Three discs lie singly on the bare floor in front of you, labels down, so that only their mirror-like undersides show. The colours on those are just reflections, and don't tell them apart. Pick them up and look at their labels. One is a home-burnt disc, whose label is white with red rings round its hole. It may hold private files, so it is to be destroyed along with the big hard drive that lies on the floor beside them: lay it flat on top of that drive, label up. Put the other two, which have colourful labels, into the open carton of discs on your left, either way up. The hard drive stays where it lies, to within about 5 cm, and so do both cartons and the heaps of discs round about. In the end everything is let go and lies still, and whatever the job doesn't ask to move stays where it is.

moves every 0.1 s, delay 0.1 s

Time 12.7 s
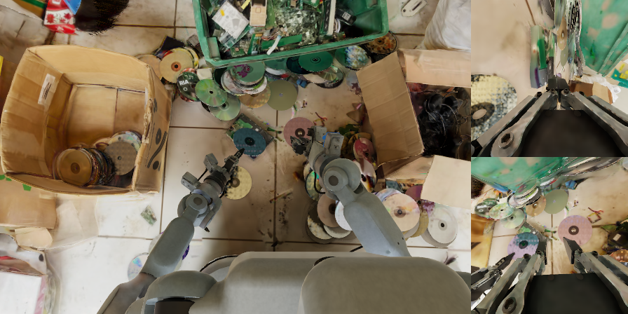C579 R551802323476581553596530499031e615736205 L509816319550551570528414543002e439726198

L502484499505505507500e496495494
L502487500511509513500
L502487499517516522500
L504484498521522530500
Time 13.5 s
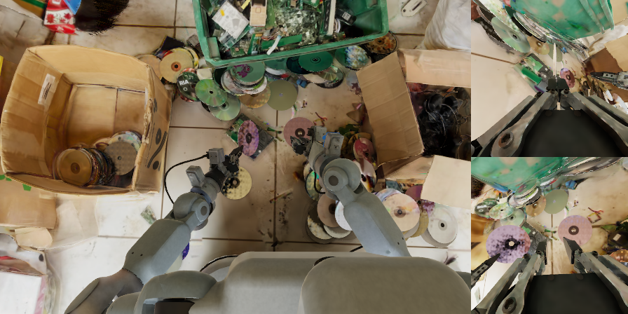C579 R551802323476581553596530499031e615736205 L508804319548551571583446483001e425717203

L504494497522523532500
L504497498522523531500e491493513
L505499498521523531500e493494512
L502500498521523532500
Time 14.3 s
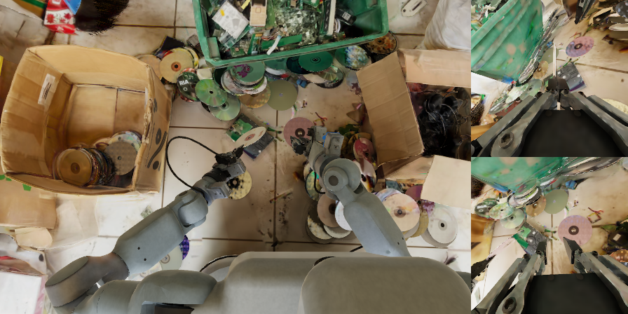C579 R551802323476581553596530499031e615736205 L508801320548549572545556431001e417710215

L501501498521523532500
L500501498522523533500
L502500498518519526500
L503501497513515520500
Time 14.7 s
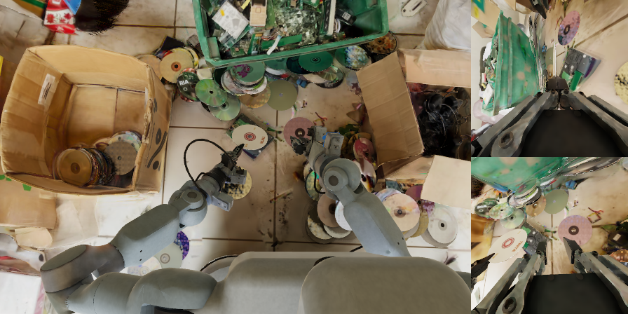C579 R551802323476581553596530499031e615736205 L508800320549548572490586450001e414707222

L501501498507508511500
L501501498501502503500
L500501497
L500500498
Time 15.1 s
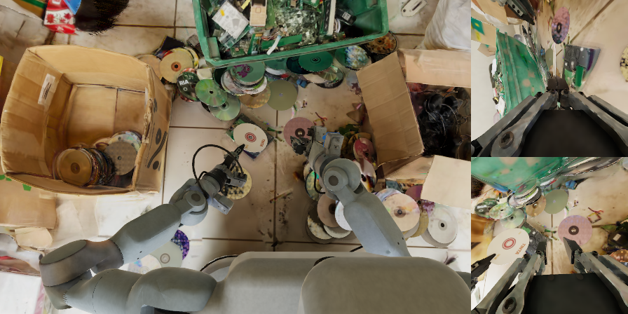C579 R551802323476581553596530499031e615736205 L509801320550549572473587459001e414706224

hold
L501501498
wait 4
L498507502
L497513504
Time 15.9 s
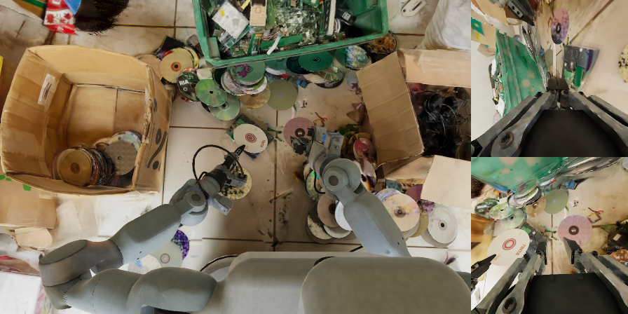C579 R551802323476581553596530499031e615736205 L509801320550549571473587459001e414706224

L493524507
L491531509
L490529508
L492522506
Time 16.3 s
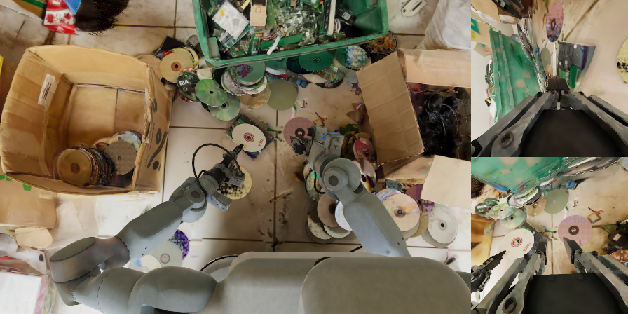C579 R551802323476581553596530499031e615736205 L507810322550549571473587459001e417710226

L496510504500500500514
L498501502500500500510
L499502501501500500518
L499507500501500500512
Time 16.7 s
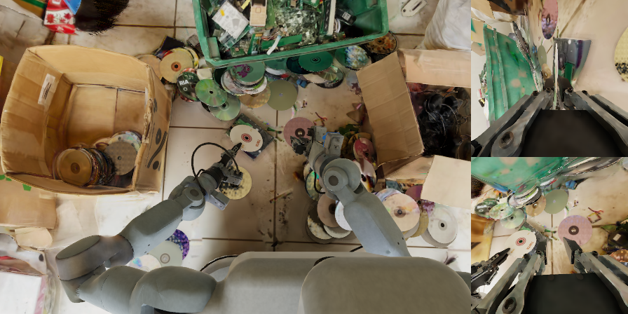C579 R551802323476581553596530499031e615736205 L506813323550549571473587459012e419712226

L499514499500500500515
L499518498499500500510
L499521500500500500507
L499521501
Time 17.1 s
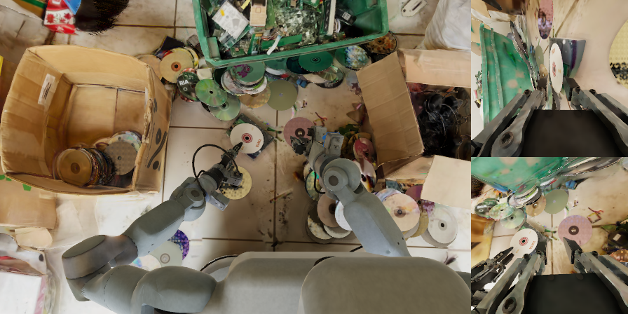C579 R551802323476581553596530499031e615736205 L506819323550549572473587459028e422715227

L499523502
L499524503
L495515497
L490507490
